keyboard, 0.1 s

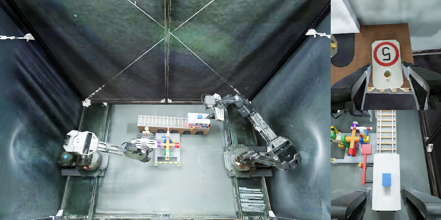R 233 960 446, -57 82 1, 2 0 100, 43. L -118 1121 375, 2 71 71, -100 0 3, 46. Camera 1228, 0 90 44, 100 0 0

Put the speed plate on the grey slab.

L> w1 x12
